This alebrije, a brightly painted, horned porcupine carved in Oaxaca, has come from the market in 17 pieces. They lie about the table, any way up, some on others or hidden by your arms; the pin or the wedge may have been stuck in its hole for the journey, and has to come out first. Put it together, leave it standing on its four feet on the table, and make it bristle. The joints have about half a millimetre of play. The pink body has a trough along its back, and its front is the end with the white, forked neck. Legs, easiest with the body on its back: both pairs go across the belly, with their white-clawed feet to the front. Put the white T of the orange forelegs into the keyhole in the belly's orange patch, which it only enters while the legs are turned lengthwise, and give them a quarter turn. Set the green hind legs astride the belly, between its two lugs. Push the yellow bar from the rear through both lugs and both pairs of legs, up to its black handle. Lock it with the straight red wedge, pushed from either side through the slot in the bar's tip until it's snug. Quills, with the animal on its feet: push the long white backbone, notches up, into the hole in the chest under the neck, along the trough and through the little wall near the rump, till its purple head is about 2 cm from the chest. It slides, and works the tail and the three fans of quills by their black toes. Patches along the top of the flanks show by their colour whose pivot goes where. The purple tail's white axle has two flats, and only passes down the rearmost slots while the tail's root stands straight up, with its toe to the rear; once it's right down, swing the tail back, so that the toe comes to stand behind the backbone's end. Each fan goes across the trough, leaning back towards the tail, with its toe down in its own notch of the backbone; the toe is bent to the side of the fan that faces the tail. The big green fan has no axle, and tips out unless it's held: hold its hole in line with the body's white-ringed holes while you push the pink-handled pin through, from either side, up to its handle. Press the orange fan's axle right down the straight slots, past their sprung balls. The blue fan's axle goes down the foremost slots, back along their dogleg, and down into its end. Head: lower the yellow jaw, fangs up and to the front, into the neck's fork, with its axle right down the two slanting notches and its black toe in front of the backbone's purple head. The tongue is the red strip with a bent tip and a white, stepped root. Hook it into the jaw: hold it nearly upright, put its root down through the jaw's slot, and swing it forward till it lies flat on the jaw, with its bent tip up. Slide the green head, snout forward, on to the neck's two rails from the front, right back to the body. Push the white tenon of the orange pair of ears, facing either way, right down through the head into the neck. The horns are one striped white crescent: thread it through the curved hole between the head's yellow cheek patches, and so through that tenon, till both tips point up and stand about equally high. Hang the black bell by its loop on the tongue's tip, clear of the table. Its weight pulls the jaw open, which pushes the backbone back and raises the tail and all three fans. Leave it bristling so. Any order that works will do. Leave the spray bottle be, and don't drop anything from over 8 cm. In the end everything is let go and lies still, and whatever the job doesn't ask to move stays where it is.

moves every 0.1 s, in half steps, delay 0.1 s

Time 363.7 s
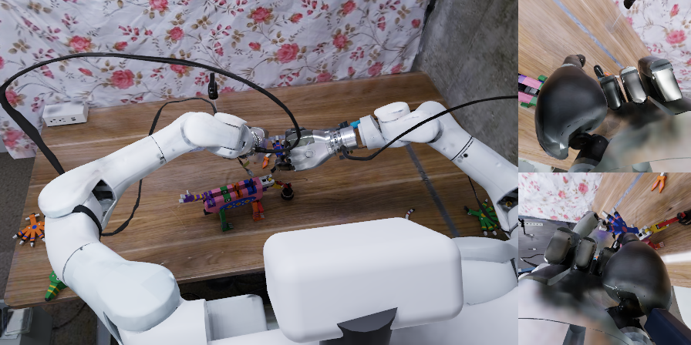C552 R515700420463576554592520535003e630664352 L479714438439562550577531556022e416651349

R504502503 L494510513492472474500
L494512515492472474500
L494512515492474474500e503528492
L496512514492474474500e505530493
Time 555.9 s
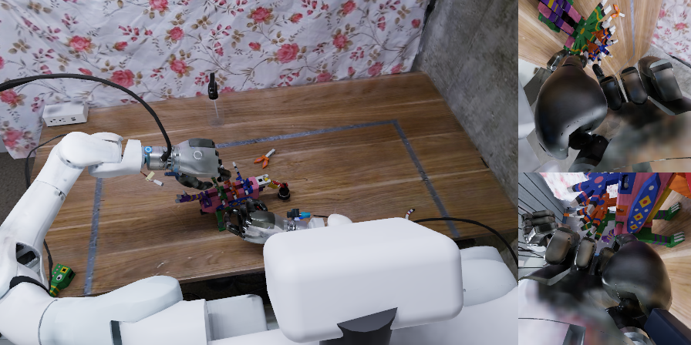C552 R478734401430527566567557547000e606701334 L470705405520594527588470538015e396656316

hold
hold
hold
hold
R503498492 L490496496498494500540
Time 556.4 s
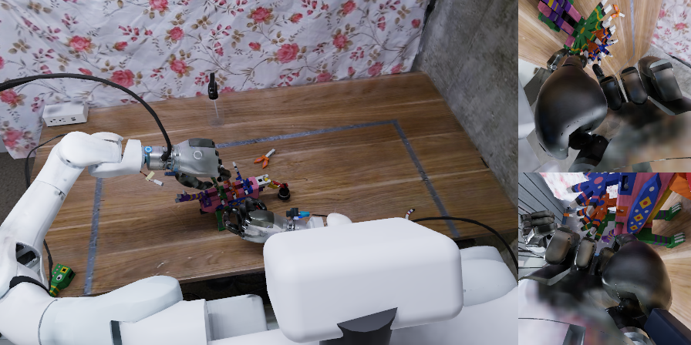C552 R478734401430527566567557547000e606701334 L470705405520594527588470538015e396656315

R508498487 L483492493498488500540
R520496473496500499539 L461492488498478500522
R532492462494502499539 L447492480494468497507
R541482468486510498522 L433500473492462499500
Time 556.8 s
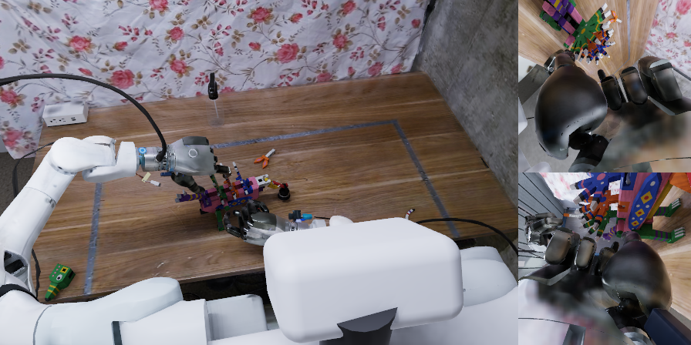C552 R480734398430529566567558546024e610700332 L467701404520594528582469547056e394652308

R546474477476516496500 L428508471492462501500
R546466491472518496500 L428512467491462503500e503484403
R544464501470520495500 L433518461488458498500
R543462511470520495500 L428526452484452496500e520594384
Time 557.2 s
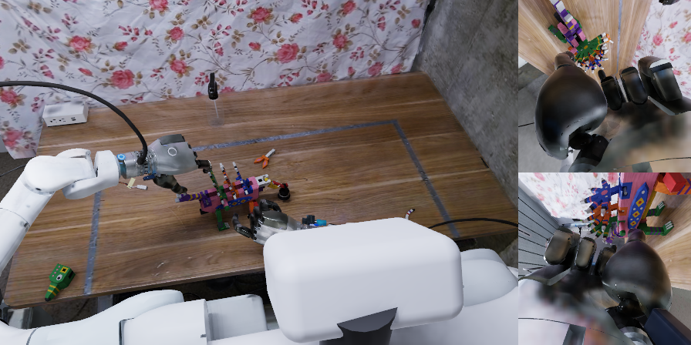C552 R489729395440542567574562527036e622694327 L456698402514594531571469563057e391646294

R541460512470520495500 L413522448485442492500e530622369
R542460519472520496500 L393520443483434489500e539628354
R541460521472520496500 L376524438483428489500e546612349
R540462527470520495500 L378530437483432489500e548588360
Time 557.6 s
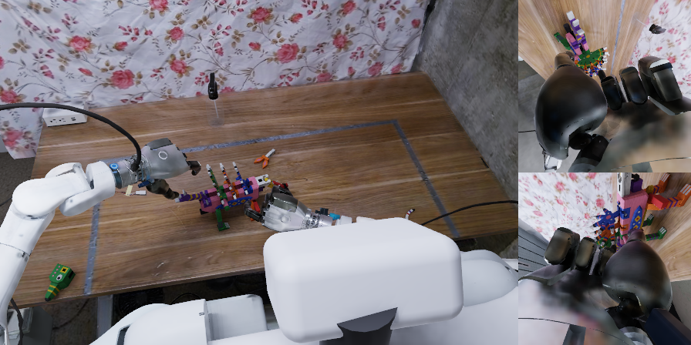C552 R498723399452559564578563500036e631685325 L448698398508595530553471579057e394659281

R538460528470520495500 L408532443485444490500
R539458534472520496500 L438526458491456491500
R539456538474520496500 L444516467493460493500
R538456544475520494500 L442516471493462493500
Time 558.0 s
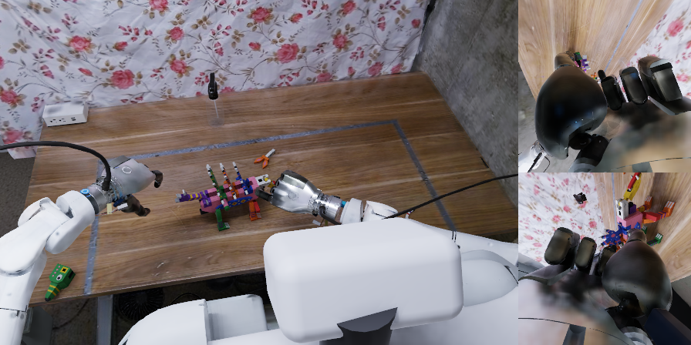C552 R506717405463575555578557474036e636677328 L430701390503597524519475595057e402671262

R537456546473520494500 L441514473495462495500
R537452550472520496500 L440516472495460495500
R536452554474520496500 L441516473495460495500
R535454558474520496500e487498530 L441518473493460495500
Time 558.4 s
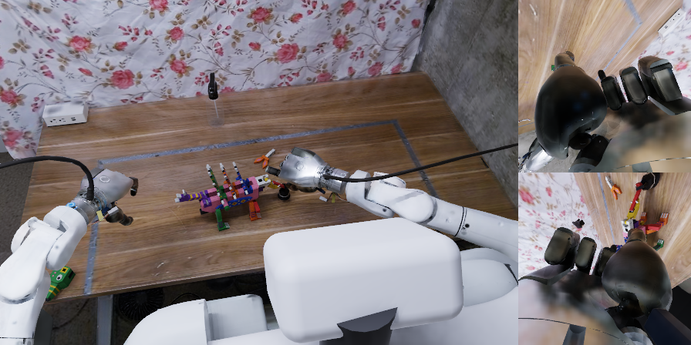C552 R514711413474587541574545451036e637671333 L418704385499598521492479597057e409676253

R537454562474522496500e480508535 L443518473493460495500
R534452566474522496500 L443518475495462495500
R534452568474522496500 L445520475495462495500
R519464547486512498500 L468516483497476495500
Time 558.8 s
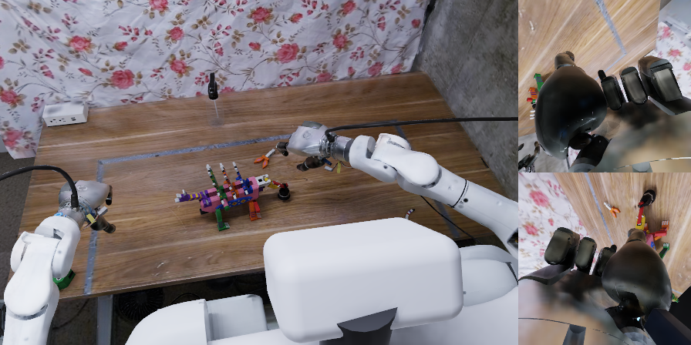C552 R522704424482595524567530432036e634671340 L406707380497599516465484592057e413679249

R519468547486512498500 L472516484497478495500
R527474551476516496500 L456520481497470495500
R521474548484514498500 L464516484497476495500
R518470551484514498500 L470516485497478495500
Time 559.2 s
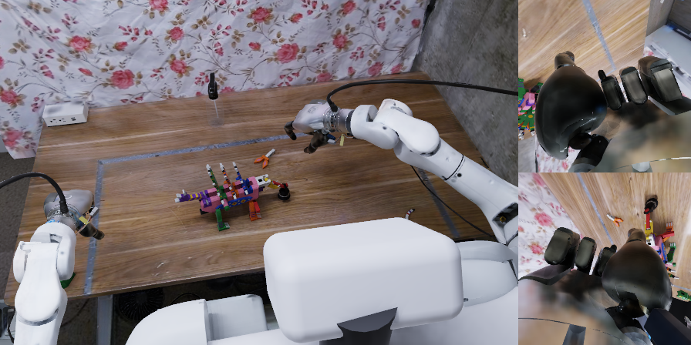C552 R526699433486598512560518422036e628670349 L398710377496599513448487585057e416682247

R522476556476516496500 L458518483496472497500
R518472553482514499500 L466516487496476497500
R518472555484514500500 L467516489496476497500
R521476562478516497500 L458520485496472497500
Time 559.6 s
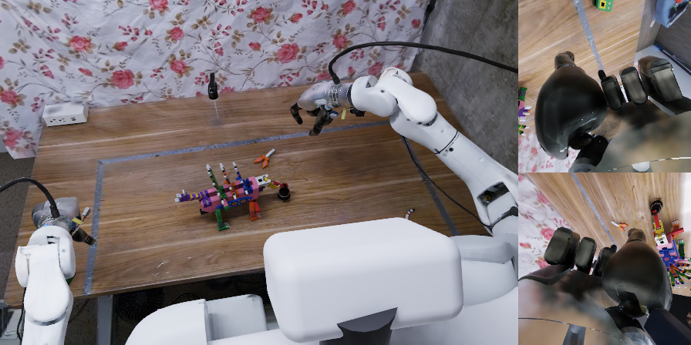C552 R530694443489599500552506415037e622667359 L391713373496599509435490575057e417684248

R518478555484512498500 L465518489499476496500
R510480542490508498500 L460522486497472495500
R509488534490508498500e485464530 L448528480495466495500
R505492521494504499500e497466518 L444532481495464495500
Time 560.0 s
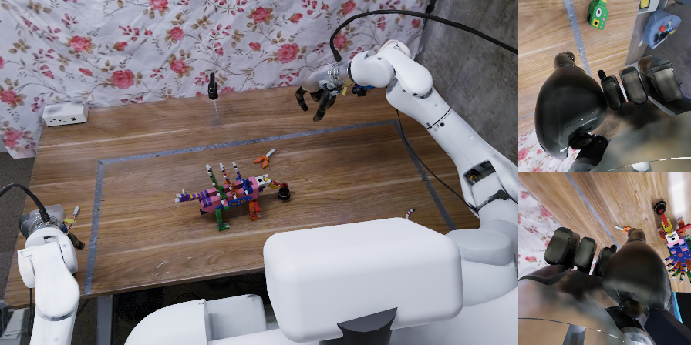C552 R533691452490599489546495411037e616663366 L382717370497600506421494561057e418686251

R506496511 L450530484496466497500
R504502503 L467520491498476498500
L475518494498482498500e483492516
L473518494498484498500e479486515
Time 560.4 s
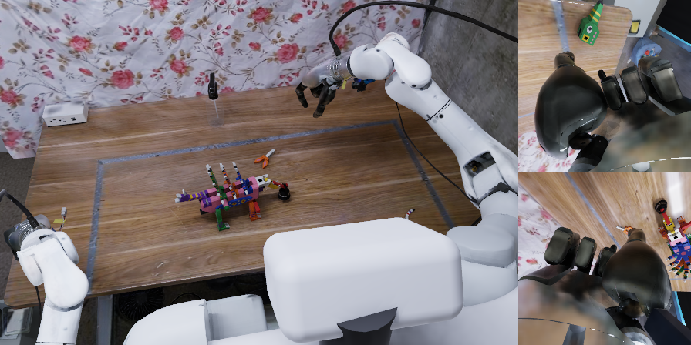C552 R533690454490599488545494411037e615659368 L374722367498600503410497543057e417688256

Re510482500 L475518492496486499500
Re512480500 L481516493496488499500
R506502501 L484512496498490500500
L486508496500492500500
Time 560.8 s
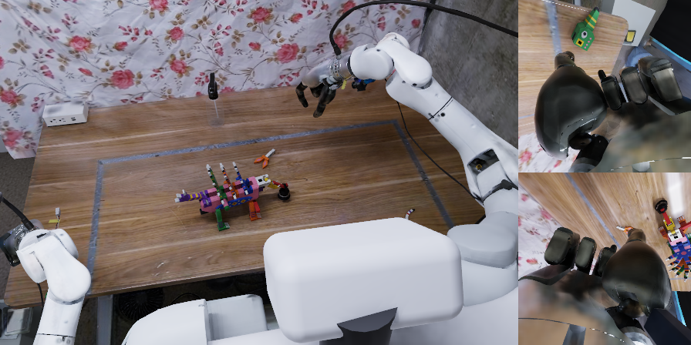C552 R533690454490599488545494411037e616657368 L370725365499600500406499535057e414686258

L488508496500494500500e487486504
L488510496498492500500e483482505
L487512492496492499500
Re506486501 L489512494498494500500
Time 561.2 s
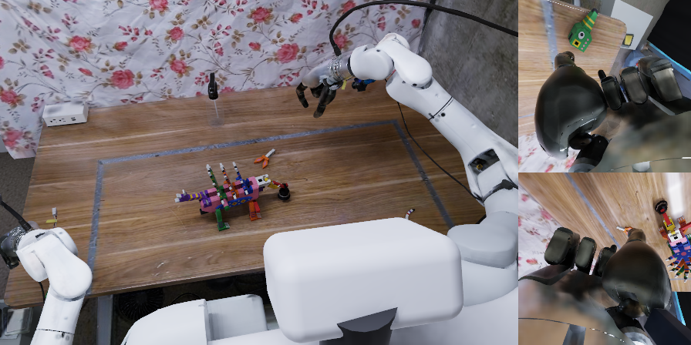C552 R534690454490599488545494411037e617657368 L368727365499600500405499530057e412685259

Re506486501 L490506496
L494502497e494492499
L496502497e494492499
L496502497
